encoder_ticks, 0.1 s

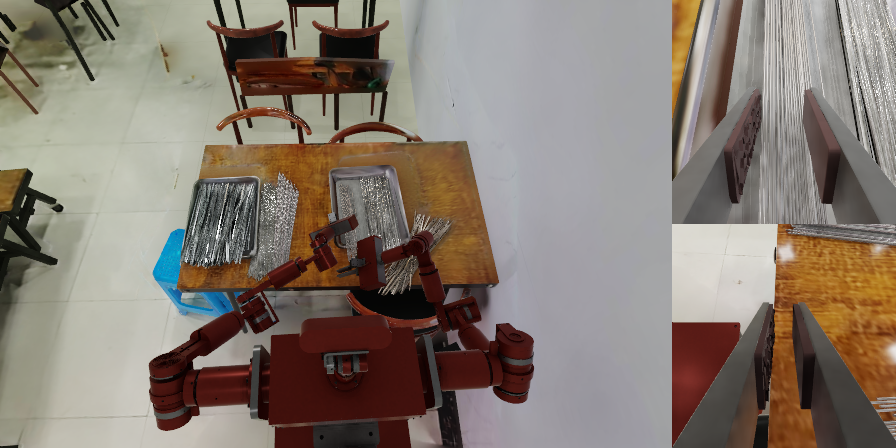R joints 135 -92 -105 -82 55 100 -53, 375 -22 104, 5 73 -68, 100 -2 5, 10. L joints -129 -114 150 -53 7 55 -85, 610 -50 58, 65 -34 -69, 6 -87 48, 23. Camera -113 23 1287, 50 -3 -87, -6 -100 0
3588,1005,854,1115,2671,3184,1440,10,580,749,3757,1446,2126,2676,1086,23

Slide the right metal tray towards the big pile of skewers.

3589,1013,867,1070,2687,3224,1466,37,558,755,3766,1412,2115,2743,1110,31
